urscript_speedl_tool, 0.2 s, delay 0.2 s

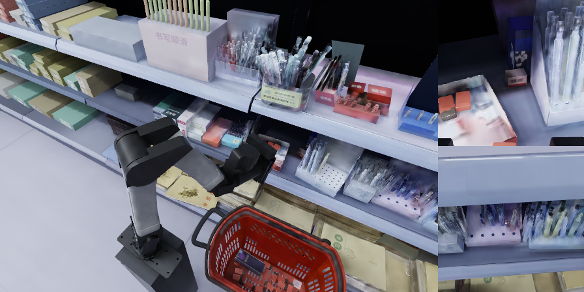R 492 475 214, 43 65 63, 84 -2 -55, 73. L 156 645 498, 72 32 62, 65 2 -76, 19. Camera 1287, -1 73 68, 100 1 0

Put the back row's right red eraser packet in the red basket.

speedl(in_tool([0.000, 0.000, 0.000, 0.00, 0.00, 0.00]), a=5) # right
rq_move(2) # right
speedl(in_tool([-0.090, 0.089, -0.057, -0.40, -0.20, 0.17]), a=5) # left
rq_move(232) # left
